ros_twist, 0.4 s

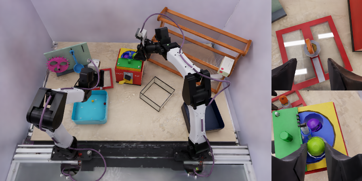R 506 -13 186, 28 86 -43, 95 -32 -2, 32. L 422 213 69, 85 -13 -50, -16 -99 -1, 57. Camera -155 3 963, 48 -2 -88, 0 -100 2

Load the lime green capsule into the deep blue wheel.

right_twist: {linear: {x: 0.001, y: 0.000, z: 0.001}, angular: {x: 0.00, y: 0.00, z: 0.00}}
right_gripper: {position: 0.000}
left_twist: {linear: {x: -0.001, y: 0.000, z: -0.001}, angular: {x: 0.00, y: 0.00, z: 0.00}}
left_gripper: {position: 0.057}
